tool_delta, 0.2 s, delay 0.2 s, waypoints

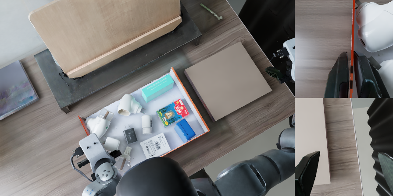R 384 890 323, -20 85 49, 93 1 36, 75. L -156 952 101, -38 71 60, 86 4 51, 7. Camera 975, 0 97 25, 100 0 0

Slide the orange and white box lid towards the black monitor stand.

R500500501501499499501 L495510497496499500499
